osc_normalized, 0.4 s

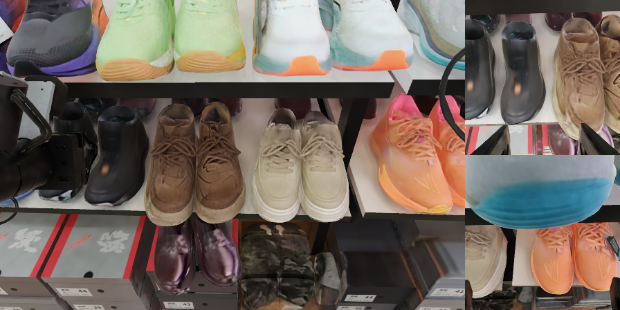R 274 -352 301, 83 1 -56, 0 -100 -1, 98. L 261 227 240, 84 -4 -54, -3 -100 2, 49. Camera -75 -16 546, 73 4 -68, 3 -100 -2

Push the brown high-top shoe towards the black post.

[0.000, 0.000, 0.000, 0.000, 0.000, 0.000, -1.00, -0.110, -0.145, -0.482, 0.056, 0.071, -0.032, 1.00]
